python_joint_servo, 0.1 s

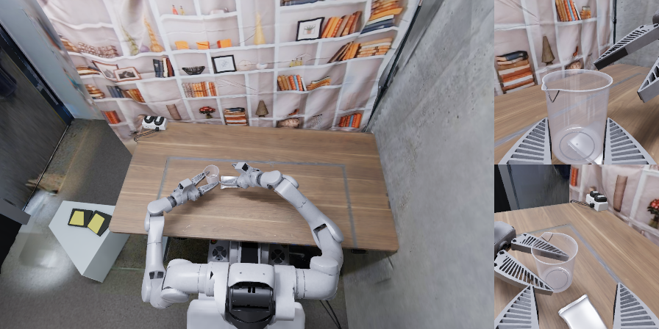R joints -49 -26 -39 -120 32 -71 19, 549 130 165, 41 68 -61, 88 -46 8, 104. L joints 97 25 -18 -103 -16 15 -57, 552 215 108, 68 -68 -25, -71 -71 0, 73. Camera -135 21 1404, 52 1 -86, 5 -100 2
right.servo_j([-0.855, -0.450, -0.676, -2.088, 0.550, -1.234, 0.324])
right.gripper.move(0.104)
left.servo_j([1.696, 0.442, -0.308, -1.802, -0.271, 0.262, -0.995])
left.gripper.move(0.073)

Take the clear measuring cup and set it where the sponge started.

right.servo_j([-1.094, -0.305, -0.571, -2.289, 0.671, -1.340, -0.075])
right.gripper.move(0.106)
left.gripper.move(0.068)
